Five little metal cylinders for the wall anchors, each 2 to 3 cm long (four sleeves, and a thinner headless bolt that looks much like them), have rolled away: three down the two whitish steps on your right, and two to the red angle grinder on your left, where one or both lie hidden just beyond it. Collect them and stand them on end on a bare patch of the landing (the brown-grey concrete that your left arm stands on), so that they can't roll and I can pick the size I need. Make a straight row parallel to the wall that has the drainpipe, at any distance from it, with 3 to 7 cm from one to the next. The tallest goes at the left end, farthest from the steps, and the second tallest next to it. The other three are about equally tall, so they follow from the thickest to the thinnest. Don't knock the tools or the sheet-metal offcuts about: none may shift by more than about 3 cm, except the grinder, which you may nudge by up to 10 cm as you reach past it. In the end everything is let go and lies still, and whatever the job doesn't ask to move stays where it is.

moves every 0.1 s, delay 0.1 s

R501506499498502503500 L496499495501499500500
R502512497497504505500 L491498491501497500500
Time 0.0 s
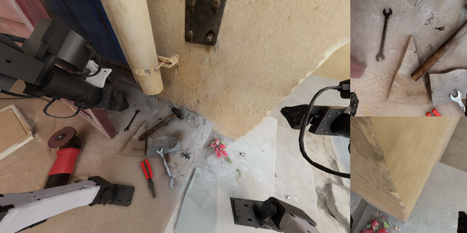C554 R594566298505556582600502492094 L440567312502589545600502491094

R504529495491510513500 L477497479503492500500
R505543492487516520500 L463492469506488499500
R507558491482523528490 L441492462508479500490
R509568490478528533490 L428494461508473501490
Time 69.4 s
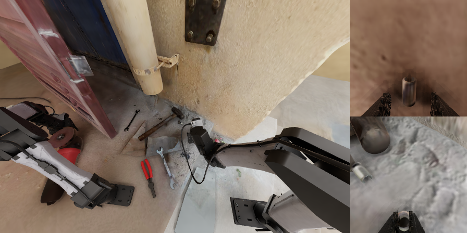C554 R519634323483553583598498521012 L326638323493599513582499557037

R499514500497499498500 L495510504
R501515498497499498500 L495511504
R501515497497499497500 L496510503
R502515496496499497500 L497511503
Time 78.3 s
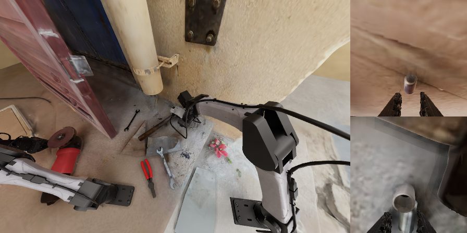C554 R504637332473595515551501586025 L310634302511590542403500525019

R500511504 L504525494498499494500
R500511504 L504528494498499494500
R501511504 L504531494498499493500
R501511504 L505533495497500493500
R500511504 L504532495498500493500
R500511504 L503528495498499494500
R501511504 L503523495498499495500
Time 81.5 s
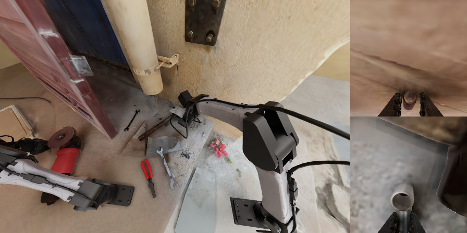C554 R504637332472595515551501586013 L309638301514589543403503524019

R502504501 L505518495496500497500
R502504501 L504518495496500497500
R502498501500501500506 L505518495496500497500
R503492500 L505518495496500497500
R505477492499505498500 L505518495496500497500
R506462484498509496500 L504518495496500497500
R507459464493522492500 L505518495496500497500
R507456449491535488500 L505518495496500497500
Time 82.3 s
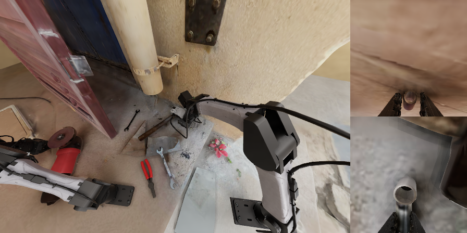C554 R505637329475596512554504584013 L309638301514589543403503524019

R508456442486541489500 L505518495496500497500
R514463440480544491500 L505518495496500497500
R525471443475547492500 L504518495496500497500
R530474445472548492500 L505518495496500497500
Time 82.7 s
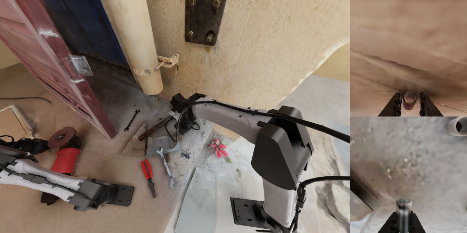C554 R505629312486599501577510563013 L309638301514589543403503524019

R525476441472548491500 L505518495496500497500
R519475439472548491500 L505518495496500497500
R513478444474544491500 L504518495496500497500
R508480450475541491500 L505518495496500497500
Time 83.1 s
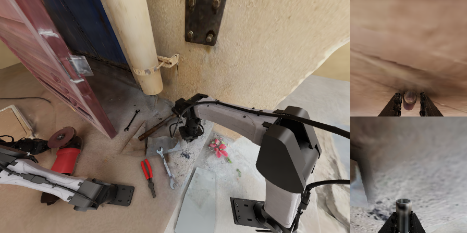C554 R511629297492597479597513521013 L309638301514589543403503524019

R504486460479533492500 L505518495496500497500
R503492467482528493500 L504518495496500497500
R503496476487519495500 L504518495496500497500
R503497483491513496500 L505518495496500497500
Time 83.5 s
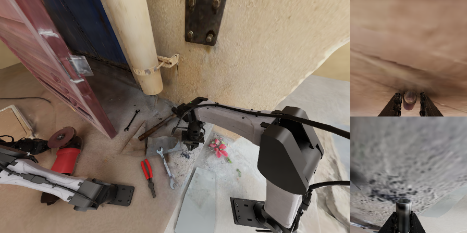C554 R512630287489592463599508489013 L309638301514589543403503524019

R501494490495508497500 L504518495496500497500
R501493493498506498500 L505518495496500497500
R502493495498504498500 L505518495496500497500
R502493495499504498500 L505518495496500497500
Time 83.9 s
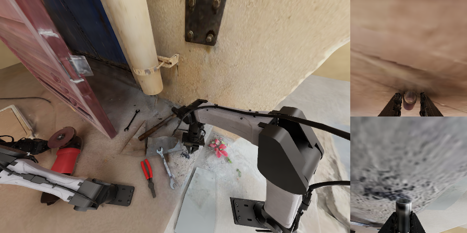C554 R513630285488590459598505483013 L309638301514589543403503524019

R500491497500503499500 L504518495496500497500
R500491498500503499500 L505518495496500497500
R500491498 L505518495496500497500
R500491498 L505518495496500497500
R500491498500503499500 L505518495496500497500
R500491498 L504518495496500497500
R501491498 L505518495496500497500
R501491498 L505518495496500497500
R501491498 L504518495496500497500
R500491498 L505518495496500497500
R501491498 L505518495496500497500
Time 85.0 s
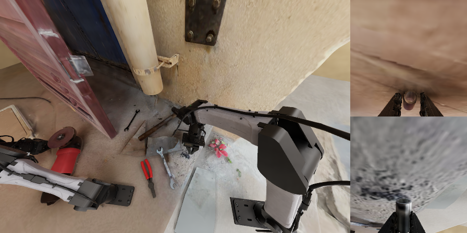C554 R513631284488590458598505482013 L309638301514589543403503524019

R501491498 L504518495496500497500
R501491498 L505518495496500497500
R501491498 L505518495496500497500
R501491498 L505518495496500497500
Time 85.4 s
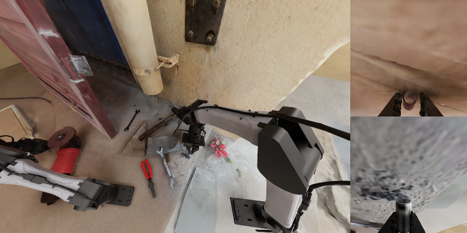C554 R513631284488590458598504481013 L309638301514589543403503524019

R501491498 L505518495496500497500
R501492498 L505518495496500497500
R501492498 L505518495496500497500
R501494498 L505518495496500497500
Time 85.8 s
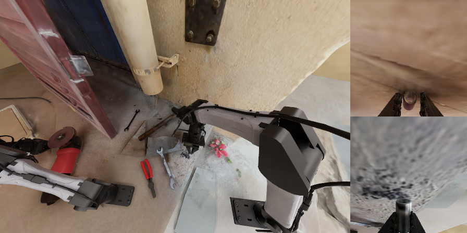C554 R512630284488590459598504480013 L309638301514589543403503524019

R501496498 L504518495496500497500
R501496497 L505518495496500497500
R501496497 L504518495496500497500
R502506497497499497500 L505518495496500497500
R502513498495499496500 L505518495496500497500
R502514498495500496500 L505518495496500497500
R502517498494499495500 L505518495496500497500
R501518498494499495500 L505518495496500497500
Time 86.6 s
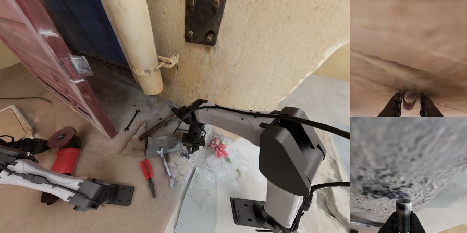C554 R513630284488590458598504479013 L309638301514589543403503524019

R501517498495499496500 L505518495496500497500
R501515499495499496500 L505518495496500497500
R501512499496499497514 L505518495496500497500
R501512499496499497510 L505518495496500497500
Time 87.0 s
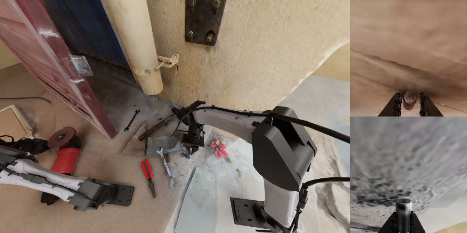C554 R513633284489589456598501479015 L309638301514589543403503524019

R501510499496499497505 L504518495496500497500
R501510499497499497500 L505518495496500497500
R501510499497499497500 L504518495496500497500
R501510499497499497500 L504518495496500497500
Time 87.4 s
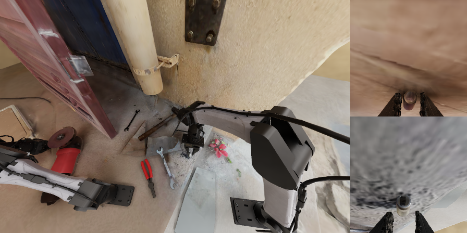C554 R513633284490589456598501479023 L309638301514589543403503524019

R501510499497499497500 L505518495496500497500
R502513498496500496500 L505518495496500497500
R504514498495500496500 L505518495496500497500
R504510498496500497500 L505518495496500497500
R503507499497500498500 L504518495496500497500
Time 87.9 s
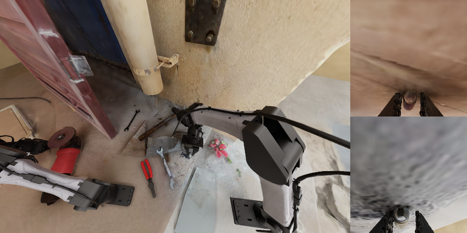C554 R513636284492588453598498479023 L309638301514589543403503524019

R502507499497500498500 L504518495496500497500
R502510499497500497500 L505518495496500497500
R502513499496500497500 L505518495496500497500
R502513499497500497500 L505518495496500497500
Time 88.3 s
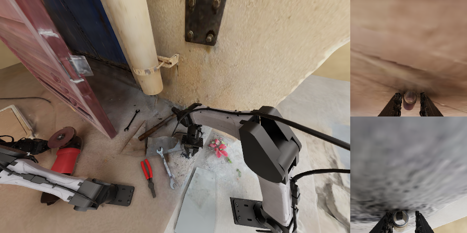C554 R513637284493588452598497479023 L309638301514589543403503524019

R502513499497500498500 L505518495496500497500
R502513499 L505518495496500497500
R502513499 L505518495496500497500
R502513499 L505518495496500497500
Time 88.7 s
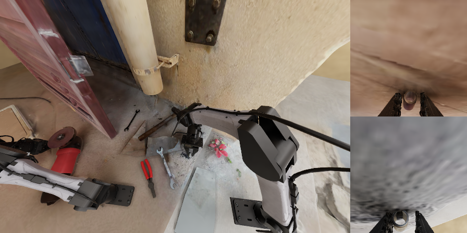C554 R513637284493587451598496479023 L309638301514589543403503524019

R502513499 L505518495496500497500
R502513500 L505518495496500497500
R502513499 L505518495496500497500
R501508500499499499500 L504518495496500497500
R500503500500500500500 L505518495496500497500
R500503500500500500486 L504518495496500497500
R500504500500500500487 L504518495496500497500
R500504500500500500494 L504518495496500497500
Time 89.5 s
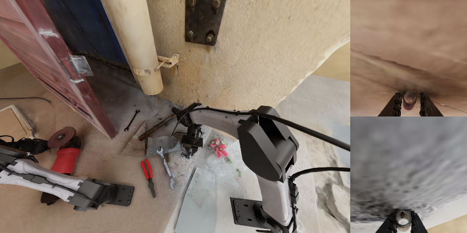C554 R513637284492587451598496479014 L309638301514589543403503524019

R500504500 L505518495496500497500
R500504500 L505518495496500497500
R500504500 L505518495496500497500
R500497501 L504518495496500497500
R500490501 L504518495496500497500
R499479509509500499500 L505518495496500497500
R499468516517499498506 L505518495496500497500
R498468528529500496500 L505518495496500497500
